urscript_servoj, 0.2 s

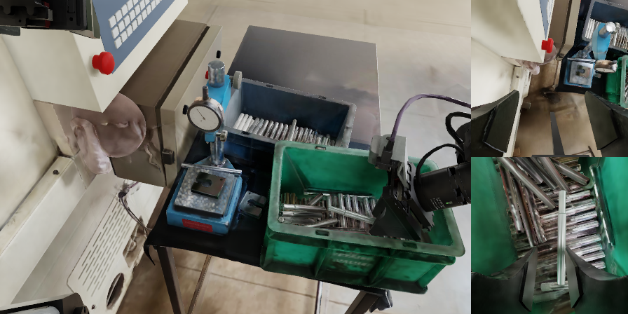R joints -16 107 48 -33 -45 -90, 283 -192 104, 17 69 -70, 96 -28 -4, 35. L joints 17 59 74 -52 14 9, 275 257 427, 82 -1 -58, 1 -100 2, 87. Camera -78 37 617, 68 3 -73, 8 -100 3
servoj([-0.2750, 1.8680, 0.8391, -0.5794, -0.7914, -1.5699]) # right
rq_move(152) # right
servoj([0.2904, 1.0264, 1.2916, -0.8996, 0.2414, 0.1502]) # left
rq_move(0) # left

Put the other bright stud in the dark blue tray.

servoj([-0.2827, 1.9301, 0.8163, -0.4658, -0.8268, -1.5831]) # right
rq_move(150) # right
